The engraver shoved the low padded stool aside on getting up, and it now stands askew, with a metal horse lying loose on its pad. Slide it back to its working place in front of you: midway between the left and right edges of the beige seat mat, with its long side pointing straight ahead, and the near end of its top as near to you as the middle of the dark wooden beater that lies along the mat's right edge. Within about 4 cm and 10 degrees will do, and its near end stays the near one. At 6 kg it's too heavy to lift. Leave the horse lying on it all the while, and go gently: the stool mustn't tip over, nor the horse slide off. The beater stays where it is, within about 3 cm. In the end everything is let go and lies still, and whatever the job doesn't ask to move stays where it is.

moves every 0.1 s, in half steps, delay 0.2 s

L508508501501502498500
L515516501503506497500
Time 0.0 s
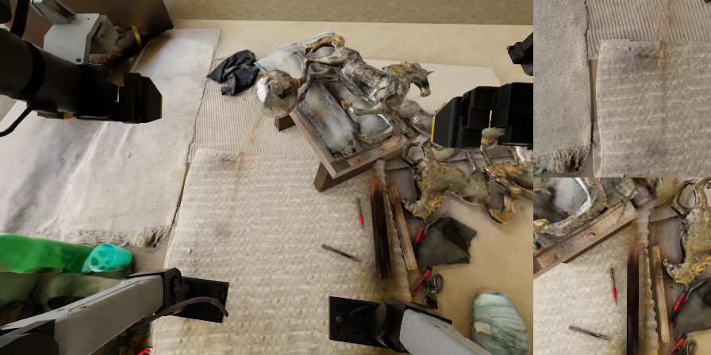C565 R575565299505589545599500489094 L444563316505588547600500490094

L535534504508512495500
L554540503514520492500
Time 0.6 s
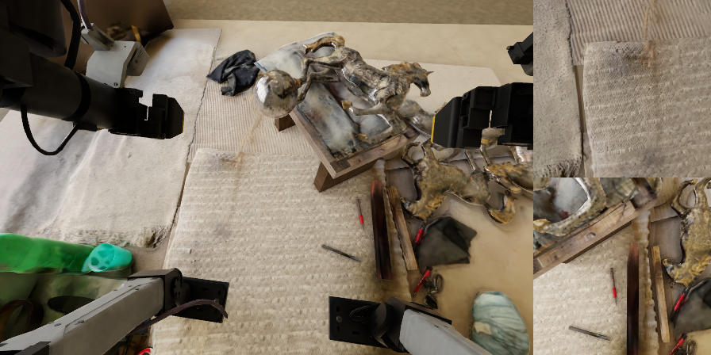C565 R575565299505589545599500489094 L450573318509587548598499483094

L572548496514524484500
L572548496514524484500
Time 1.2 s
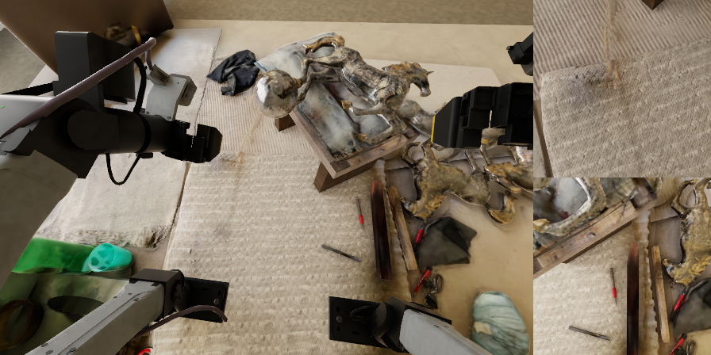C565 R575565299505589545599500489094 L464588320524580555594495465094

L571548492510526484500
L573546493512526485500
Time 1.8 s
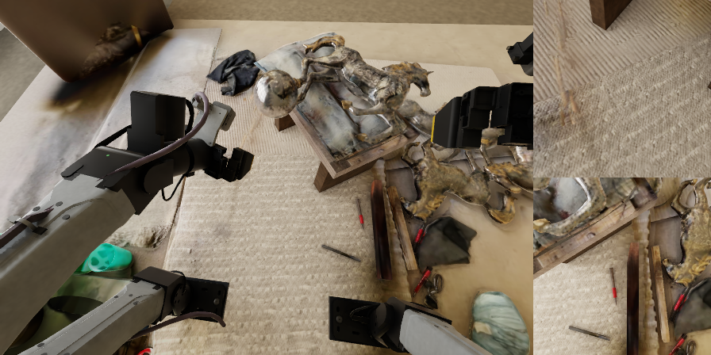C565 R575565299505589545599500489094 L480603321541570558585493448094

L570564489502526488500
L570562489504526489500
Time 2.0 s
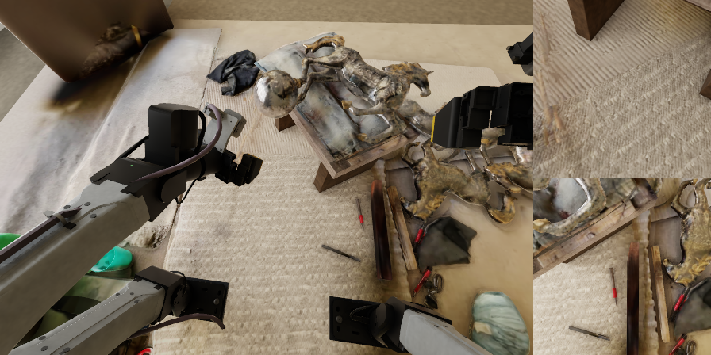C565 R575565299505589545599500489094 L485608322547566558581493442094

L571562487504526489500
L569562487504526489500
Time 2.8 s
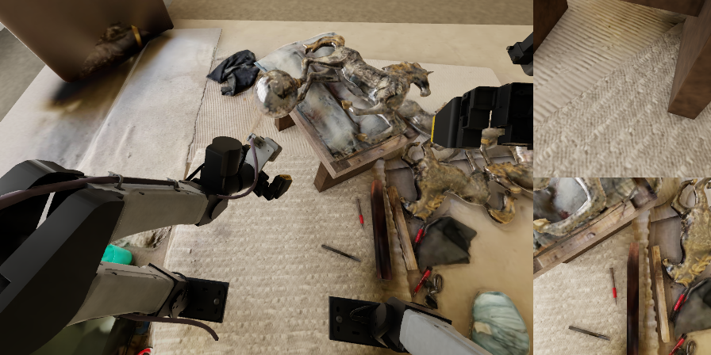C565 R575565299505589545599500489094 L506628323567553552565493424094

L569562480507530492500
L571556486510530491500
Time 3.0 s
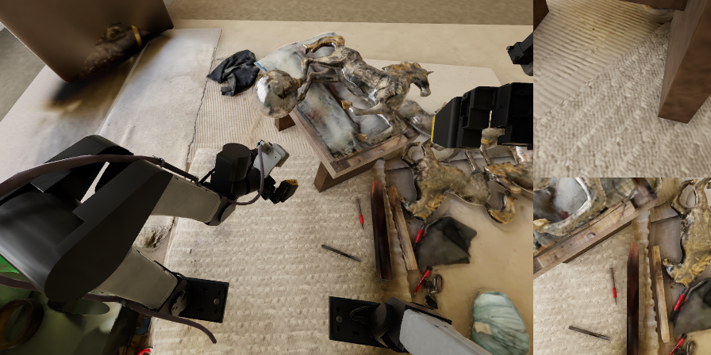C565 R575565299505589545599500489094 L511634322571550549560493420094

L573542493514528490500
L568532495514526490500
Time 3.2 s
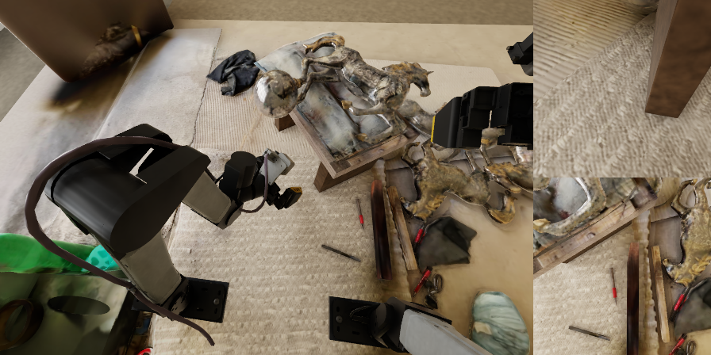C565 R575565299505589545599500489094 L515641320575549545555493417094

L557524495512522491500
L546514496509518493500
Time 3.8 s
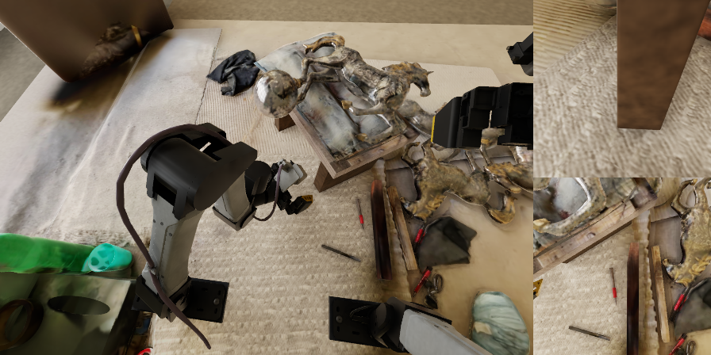C565 R575565299505589545599500489094 L524650319582543538544495411094

L534500495510514495500
L529500498508512495500
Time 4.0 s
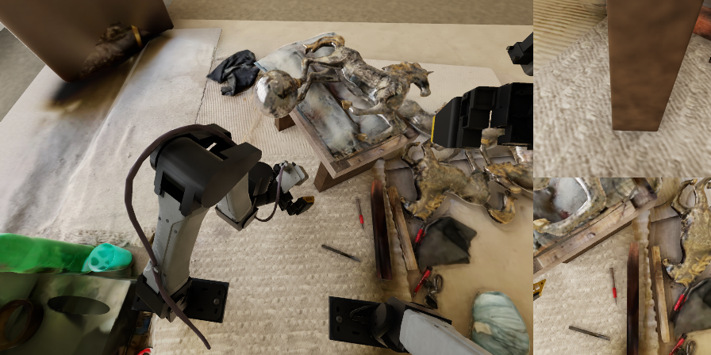C565 R575565299505589545599500489094 L526651319583542537543495410094

L527500497508512496500
L529500498508512495500
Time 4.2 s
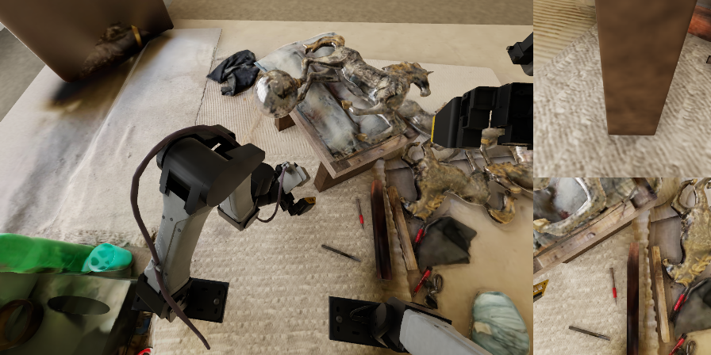C565 R575565299505589545599500489094 L527652318584541536541496409094

L527498497508510495500
L523496496506510496500
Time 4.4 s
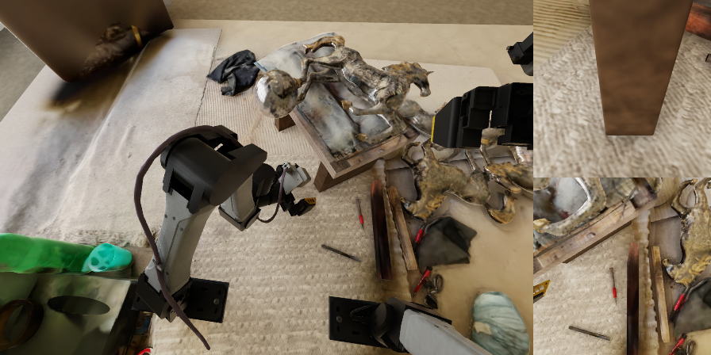C565 R575565299505589545599500489094 L528653318584541536541496409094

L520494497506508496500
L520490499506508496500
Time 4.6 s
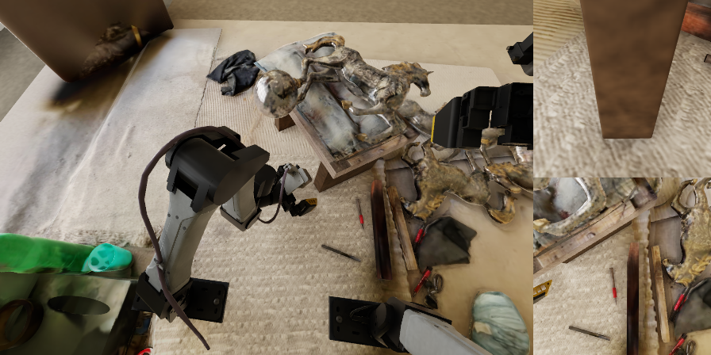C565 R575565299505589545599500489094 L528653318584540535540497408094

L519492501506508496500
L519492501506508496500
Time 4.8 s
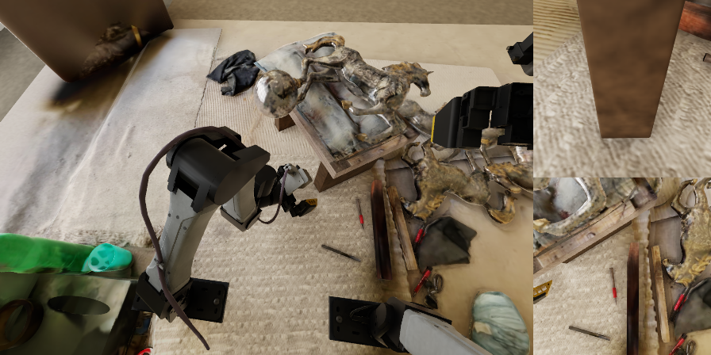C565 R575565299505589545599500489094 L528653318584540535540497408094

L513494498505506498500
L508496496
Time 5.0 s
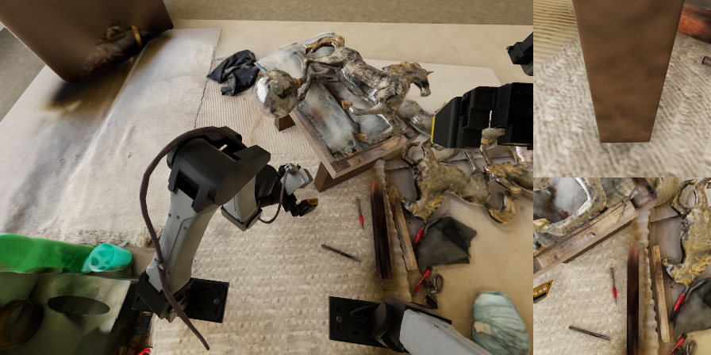C565 R575565299505589545599500489094 L529653318585539535539497408094

L505498498
hold
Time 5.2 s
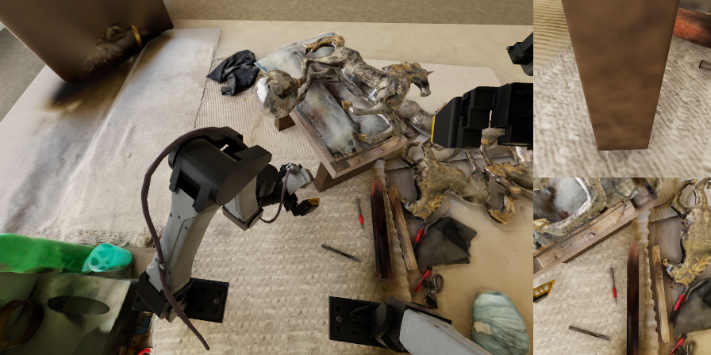C565 R575565299505589545599500489094 L530652318586538534537498407094

hold
hold
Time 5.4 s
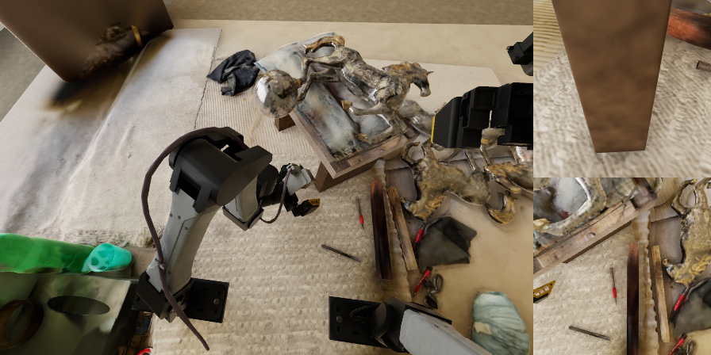C565 R575565299505589545599500489094 L531652318586538533537499407094

hold
L511504506501500498500
L522506510502500494500
L533508514502500490500
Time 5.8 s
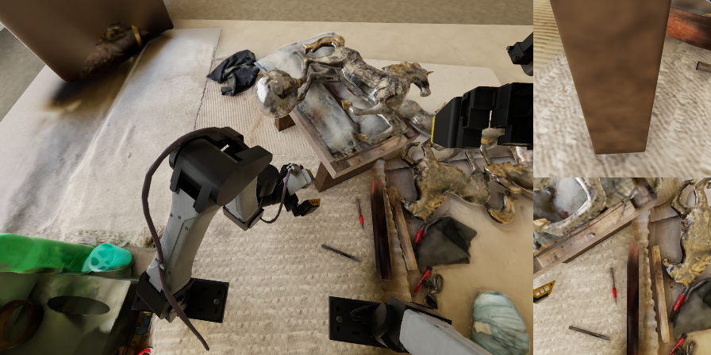C565 R575565299505589545599500489094 L531652318586538533536499407094

L535510515500498489500
L532510516497496490500
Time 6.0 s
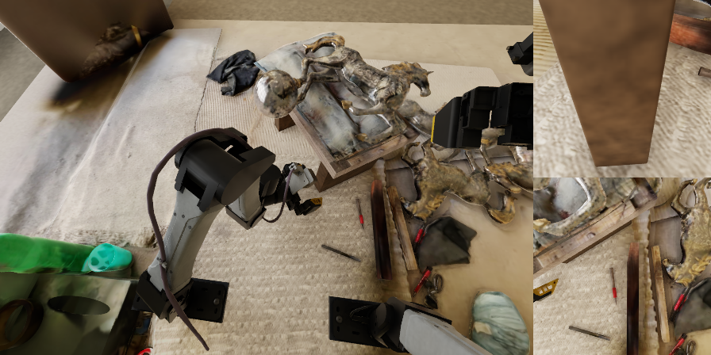C565 R575565299505589545599500489094 L534652319588535533535501406094

L524508515496494494500
L518504515496492494492
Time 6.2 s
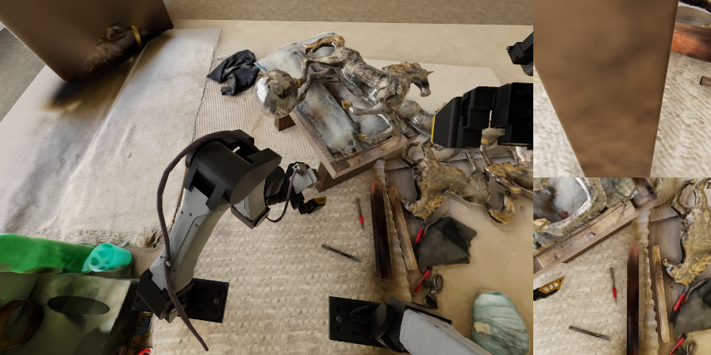C565 R575565299505589545599500489094 L537653320589532533534501406094

L513502516498492495492
L511504517498492495500
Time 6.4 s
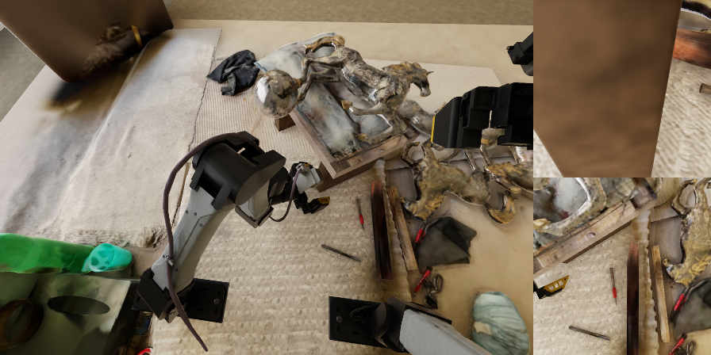C565 R575565299505589545599500489094 L540654320590530532533501406092

L511506517497492497500
L509504516495492496500
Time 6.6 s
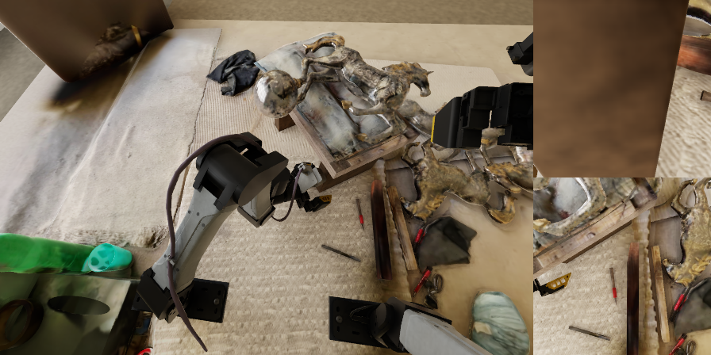C565 R575565299505589545599500489094 L541654321590529532533501406087

L508504514495492496492
L508504514495492496492
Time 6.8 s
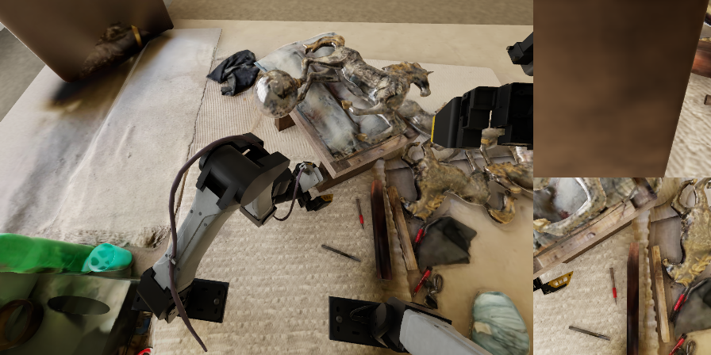C565 R575565299505589545599500489094 L542654321591528532533501406087

L502504511496492499485
L498502510496492499485
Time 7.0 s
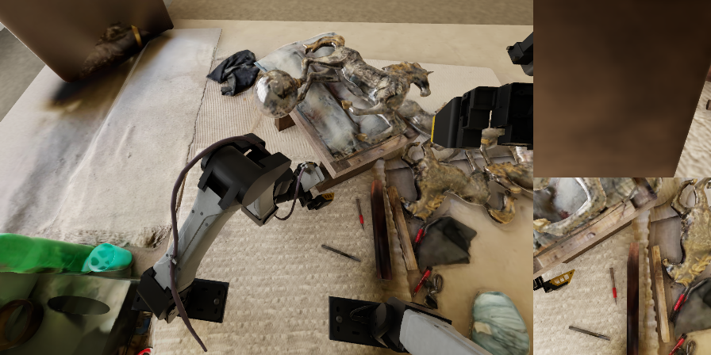C565 R575565299505589545599500489094 L543654322591527532533501406081

L497502509496492499485
L498502510496492499492
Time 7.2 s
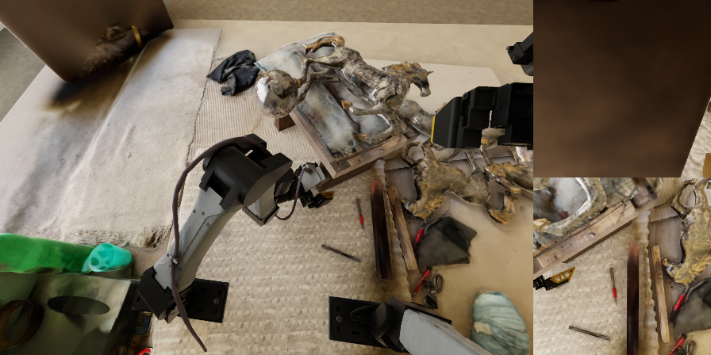C565 R575565299505589545599500489094 L544654322591526532533500406070

L497502509496492501500
L497502509496494501500
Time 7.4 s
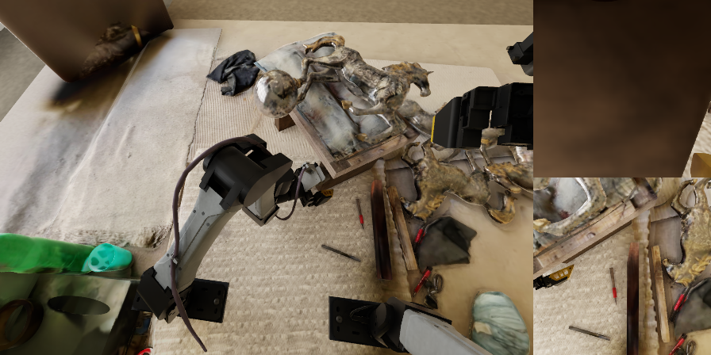C565 R575565299505589545599500489094 L544654322591526532534501406060

L497502509496494501500
L497502509496494501500
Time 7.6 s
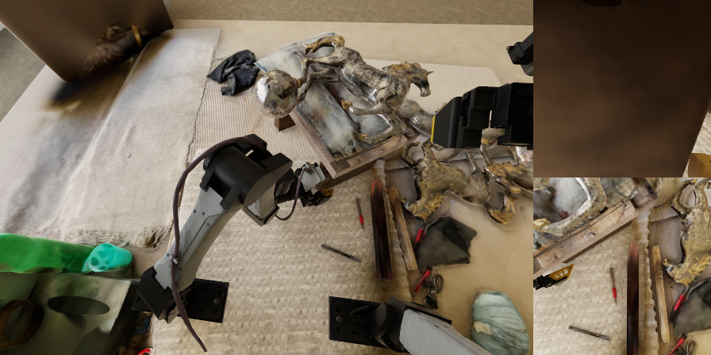C565 R575565299505589545599500489094 L544654322591526533534501406059

L497502508496494501492
L497502508496494501492
L498500506496496499485
L499500504496498499485
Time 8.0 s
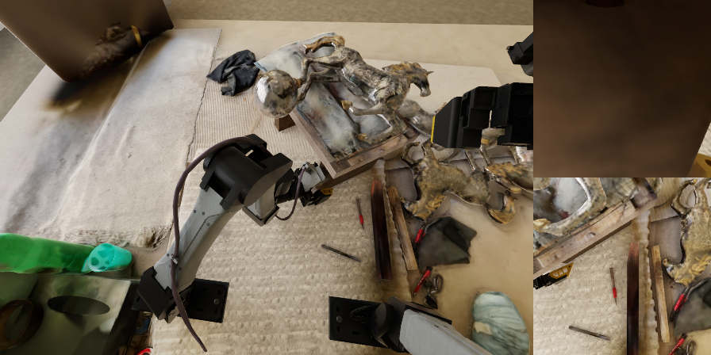C565 R575565299505589545599500489094 L544654323590526534535501406053

L502500501496500499485
L502500494496504499485
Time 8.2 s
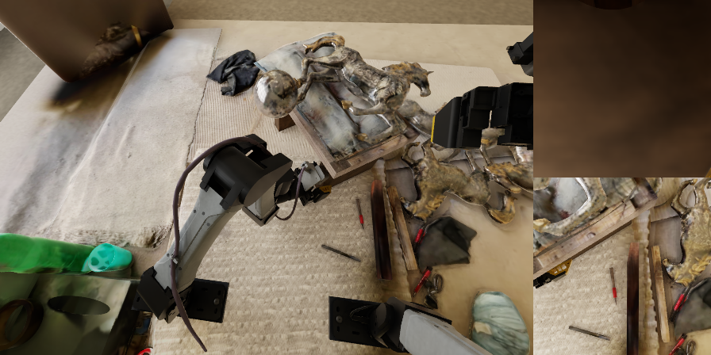C565 R575565299505589545599500489094 L543654324589526536537501407044

L502500494496504499492
L502500494496502499492
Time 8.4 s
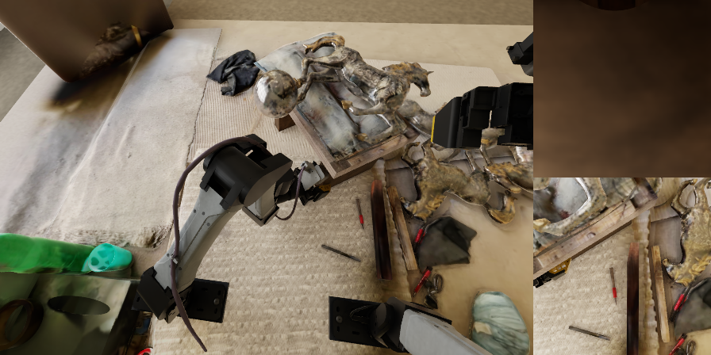C565 R575565299505589545599500489094 L543654324589526537538501407042

L502500494496502499492
L502500494
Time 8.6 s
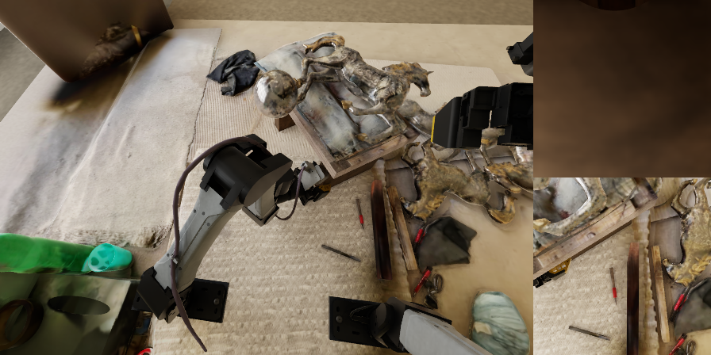C565 R575565299505589545599500489094 L543654324589526537538501407042

L502500494
L502500494
L502500494
L502500494
L502500494
L502500494
L502500494
L502500494
L502500494
L502500494
L502500494
L498502495
L493504495
L491506495
L487508495
L484510496
L481512493
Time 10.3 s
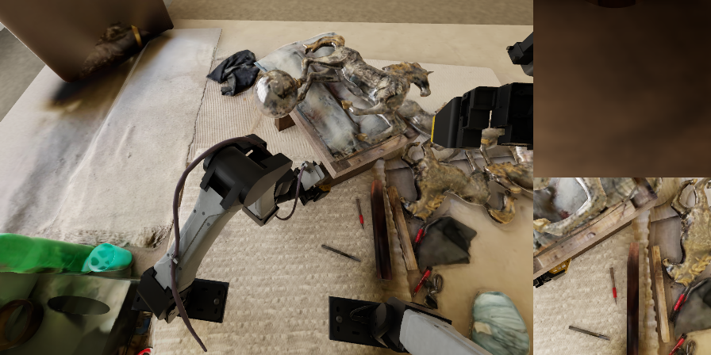C565 R575565299505589545599500489094 L543654324589526537538500407042

L479512492
L475514493497506501490
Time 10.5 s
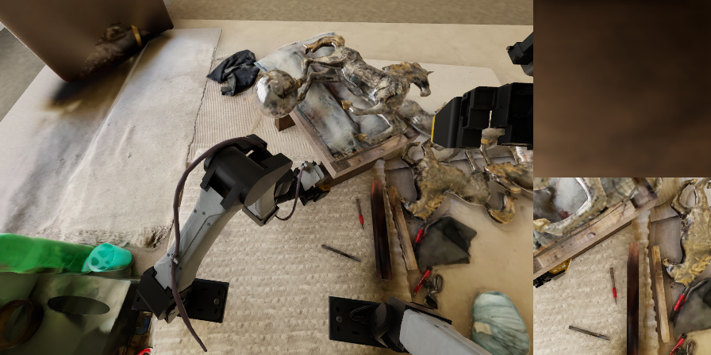C565 R575565299505589545599500489094 L543654324589526537538500408042

L473512492497508501490
L469514493497510503490
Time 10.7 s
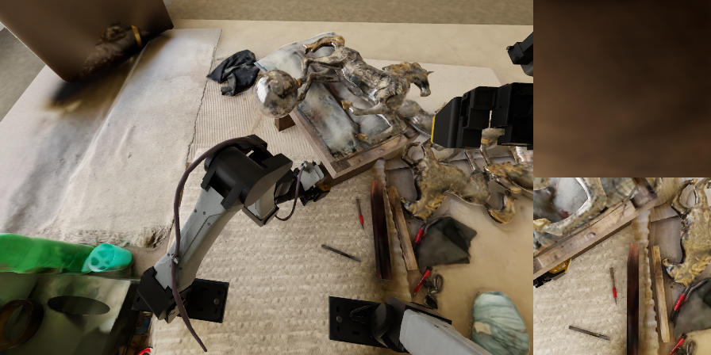C565 R575565299505589545599500489094 L543654324589525537538499408041

L465512491499510504490
L461512490499512504490
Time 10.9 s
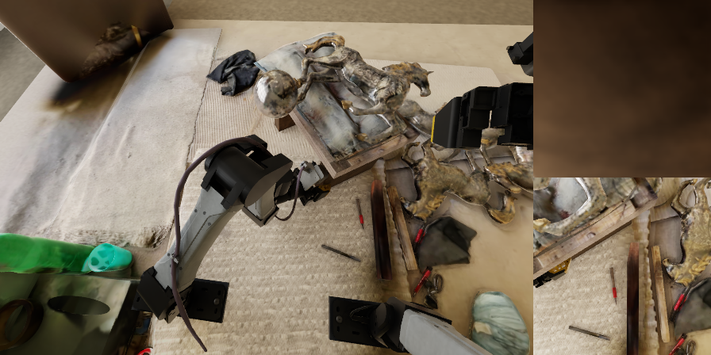C565 R575565299505589545599500489094 L543654324590525537538499408041

L457512489497514503490
L455512488499514504490
L455512488499514504490
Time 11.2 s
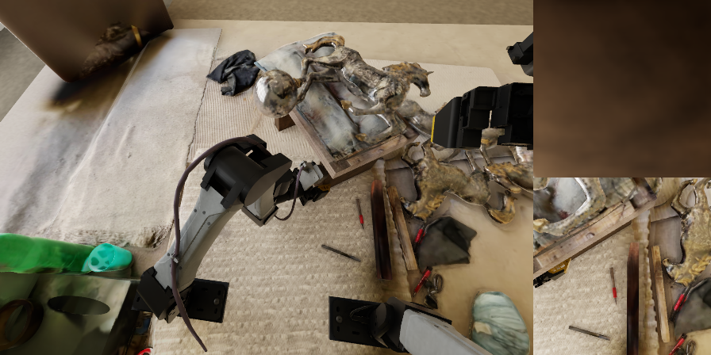C565 R575565299505589545599500489094 L543654324590525536538499407041

L455512488499514504490
L454512487499514504490
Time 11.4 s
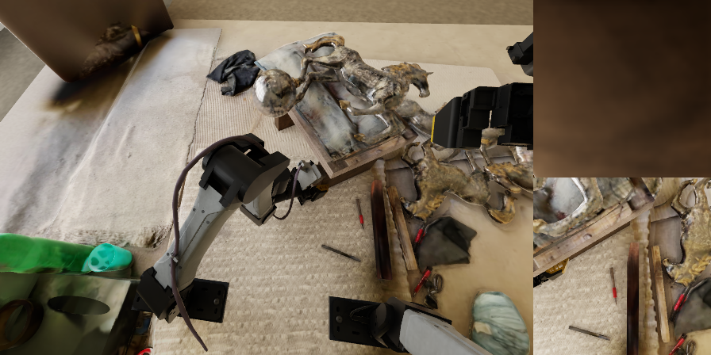C565 R575565299505589545599500489094 L542654324590525535536499407041

L452512487499514504490
L450512484499514504490
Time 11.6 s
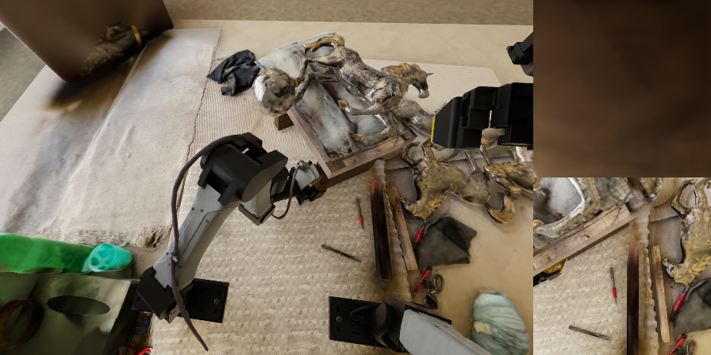C565 R575565299505589545599500489094 L541654324591525534535498406041

L450512484499514504490
L449512483499516504490
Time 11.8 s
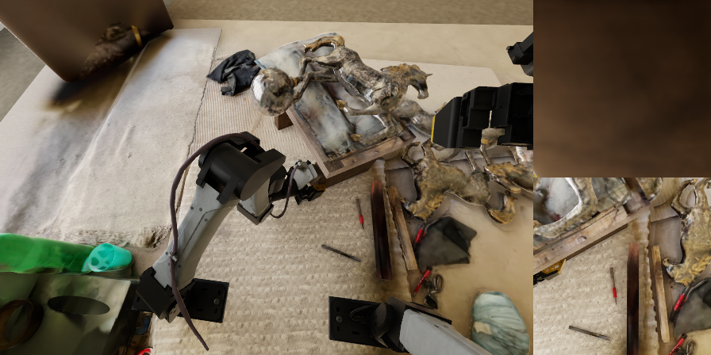C565 R575565299505589545599500489094 L540654324591524532534498406041

L447512483499516504490
L446512480501516504490
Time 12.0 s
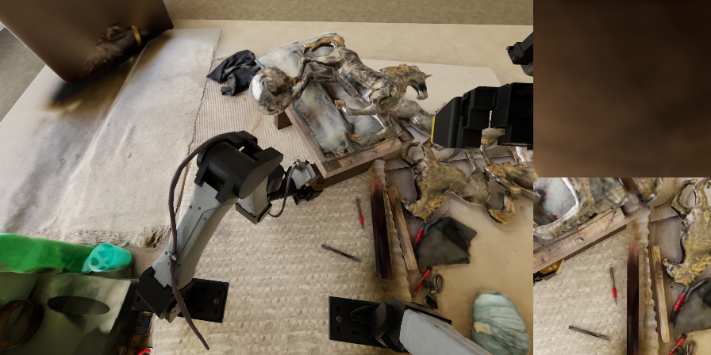C565 R575565299505589545599500489094 L538654324592524531533498405041

L446510480501516504490
L446510480501516504490
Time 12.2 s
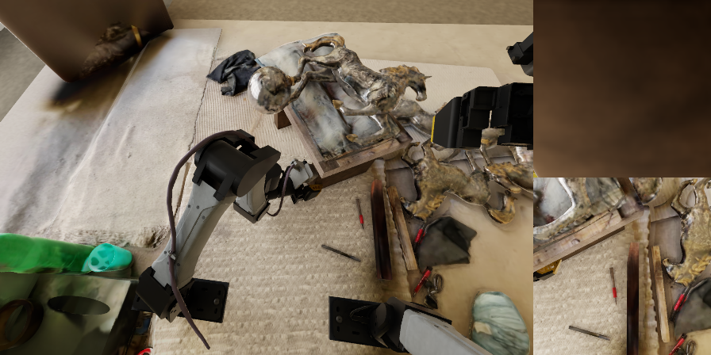C565 R575565299505589545599500489094 L537654324592524529531498405041

L444510479501516504490
L444508478501516504490
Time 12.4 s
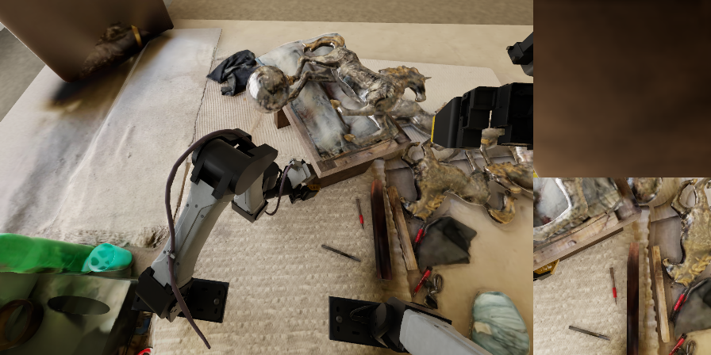C565 R575565299505589545599500489094 L536654324593524528529498404041

L442508477501516504490
L443508475501516504490
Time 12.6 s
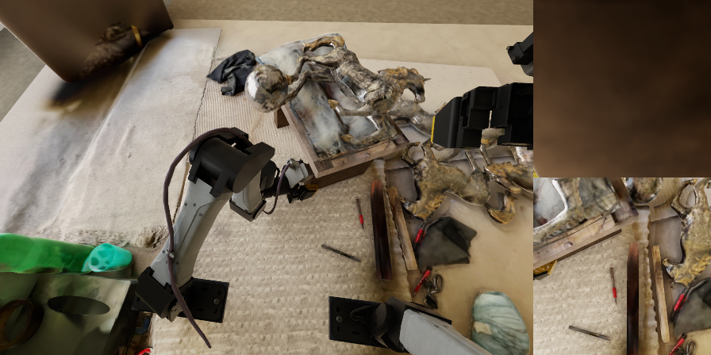C565 R575565299505589545599500489094 L534654324594524526527498404041

L442508472501518504490
L442508472501518504490
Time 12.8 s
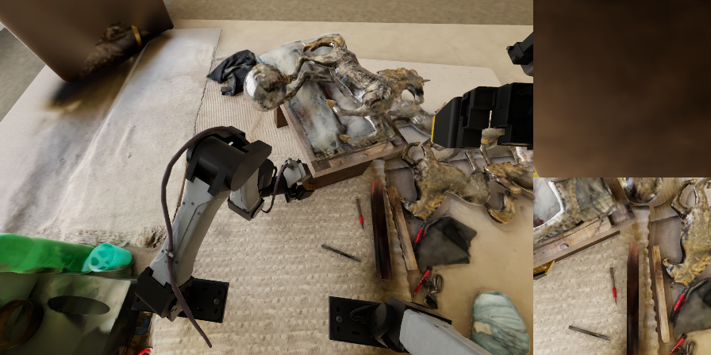C565 R575565299505589545599500489094 L533654324594524525526498403041

L441508470501518504490
L441508468501518504490
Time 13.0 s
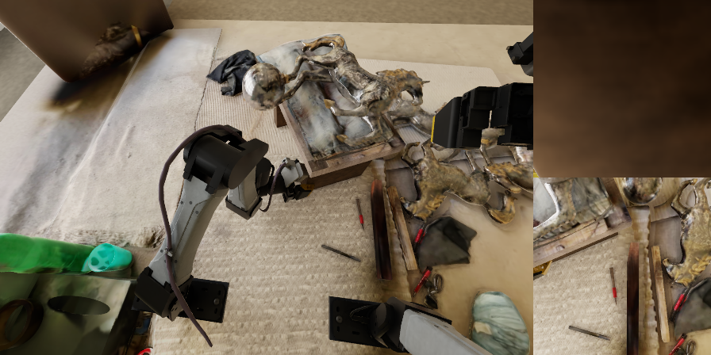C565 R575565299505589545599500489094 L532654324594524523524498403041

L442508466499518504490
L441508464499518504490
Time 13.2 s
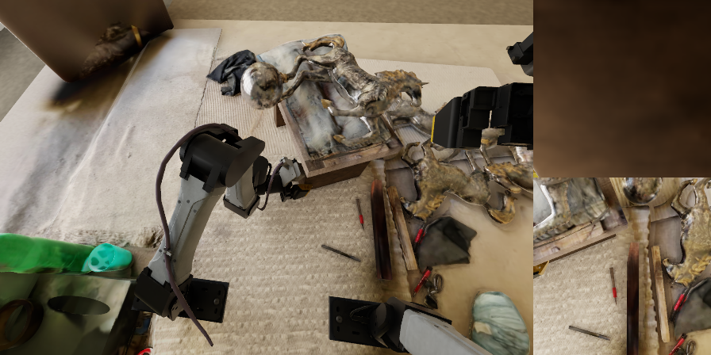C565 R575565299505589545599500489094 L530654324595524521522498402041

L442506462501518503490
L440506459501518503490
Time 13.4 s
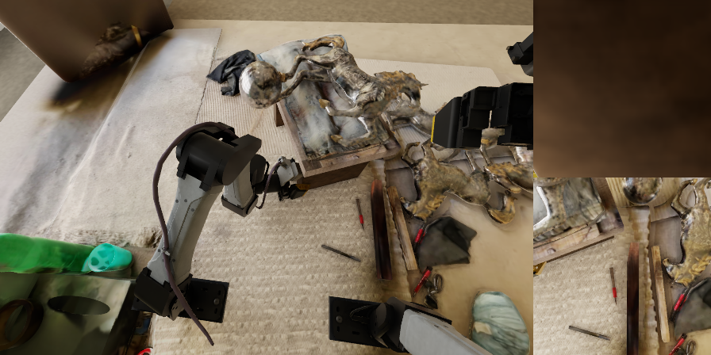C565 R575565299505589545599500489094 L528654324595524520521498402041

L441506457499518502490
L441506453499520502490
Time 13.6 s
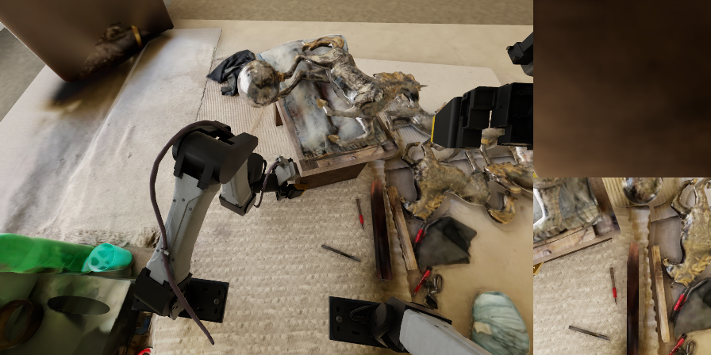C565 R575565299505589545599500489094 L527654324595524518519498402041

L441506451499520502490
L443506447500520500490
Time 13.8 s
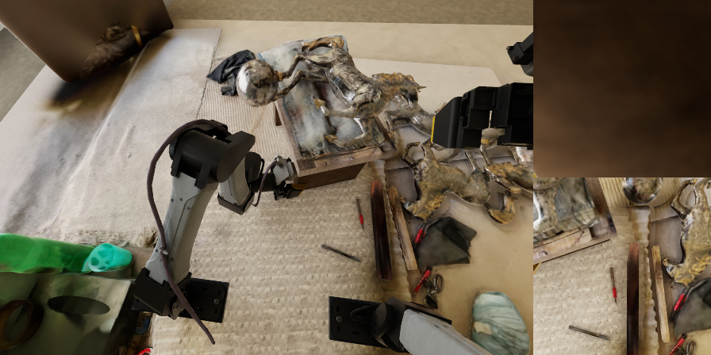C565 R575565299505589545599500489094 L526654324595525517518499402041

L444506443500522500490
L444506439498522499490
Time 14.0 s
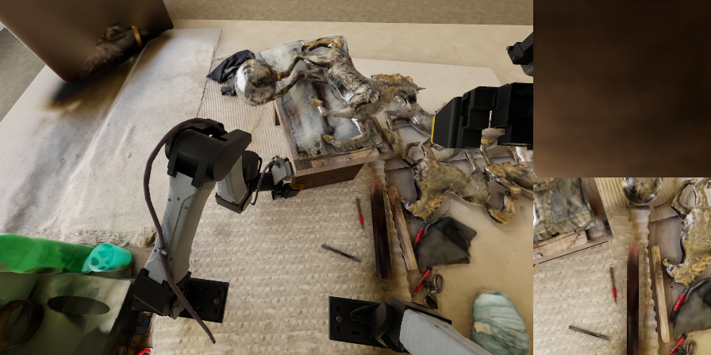C565 R575565299505589545599500489094 L524654324595525516517499401041

L442504436501524498490
L441504434501524498490
